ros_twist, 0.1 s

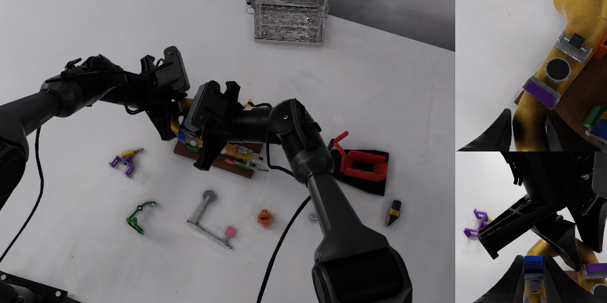R 388 135 112, 0 80 -60, 100 0 0, 13. L 443 174 65, 38 -44 -81, -81 -59 -6, 27. Camera 91 -45 899, 32 12 -94, 34 -94 0

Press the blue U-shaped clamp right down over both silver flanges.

right_twist: {linear: {x: 0.000, y: 0.000, z: 0.000}, angular: {x: 0.00, y: 0.00, z: 0.00}}
right_gripper: {position: 0.000}
left_twist: {linear: {x: -0.003, y: 0.000, z: 0.002}, angular: {x: 0.00, y: 0.00, z: 0.00}}
left_gripper: {position: 0.000}
